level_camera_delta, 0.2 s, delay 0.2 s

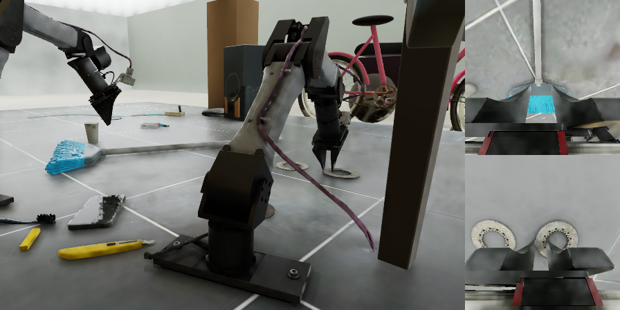R 276 242 877, 28 87 40, 83 -1 -56, 23. L -407 137 1043, 47 86 17, 39 -3 -92, 47. Camera 263, 0 24 97, 100 0 0

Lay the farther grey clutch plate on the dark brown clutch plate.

R509465517509499495495 L500500500500500500501
